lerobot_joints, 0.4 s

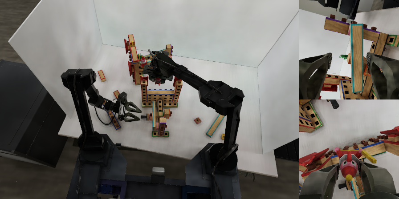R joints 42 20 -8 -9 70 58, 372 21 211, 19 -1 -98, -24 -97 -3, 33. L joints 7 27 53 -70 87 65, 191 110 150, -21 -97 -13, -25 18 -95, 57. Camera -197 31 996, 50 3 -87, 7 -100 1
{"right_j1.pos": 42.2, "right_j2.pos": 20.4, "right_j3.pos": -8.2, "right_j4.pos": -8.7, "right_j5.pos": 69.7, "right_j6.pos": 58.4, "right_grip.pos": 49, "left_j1.pos": 6.9, "left_j2.pos": 27.2, "left_j3.pos": 53.5, "left_j4.pos": -70.0, "left_j5.pos": 86.6, "left_j6.pos": 64.6, "left_grip.pos": 85}

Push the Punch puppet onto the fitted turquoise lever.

{"right_j1.pos": 44.1, "right_j2.pos": 18.1, "right_j3.pos": -3.2, "right_j4.pos": -9.2, "right_j5.pos": 64.7, "right_j6.pos": 59.8, "right_grip.pos": 0, "left_j1.pos": 5.2, "left_j2.pos": 33.4, "left_j3.pos": 56.4, "left_j4.pos": -78.1, "left_j5.pos": 88.7, "left_j6.pos": 73.1, "left_grip.pos": 85}
